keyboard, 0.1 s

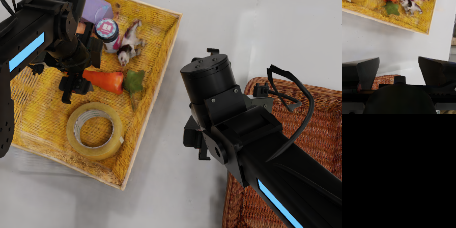R 44 694 222, -13 85 51, 9 -50 86, 71. L -165 865 317, 19 98 -6, -24 -1 -97, 51. Camera 897, 0 96 26, 100 0 0

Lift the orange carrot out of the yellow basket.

R> x1 L> d1 f3 x1
